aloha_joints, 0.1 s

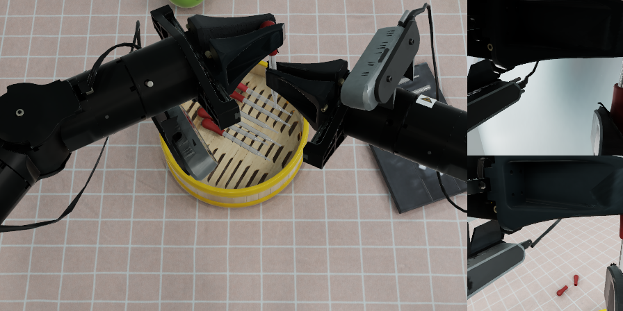R joints 27 65 -52 84 31 -78, 260 -35 341, 50 84 -18, 83 -53 -19, 5. L joints -34 75 -67 -89 30 -104, 276 -19 392, 43 -90 -6, 86 43 -27, 11. Camera -14 6 865, 35 1 -94, -3 -100 -2
[-0.590, 1.302, -1.170, -1.555, 0.531, -1.818, 0.11, 0.478, 1.141, -0.913, 1.459, 0.534, -1.362, 0.05]

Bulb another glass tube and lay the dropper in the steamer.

[-0.581, 1.313, -1.162, -1.542, 0.531, -1.821, 0.00, 0.476, 1.163, -0.900, 1.455, 0.533, -1.374, 0.00]
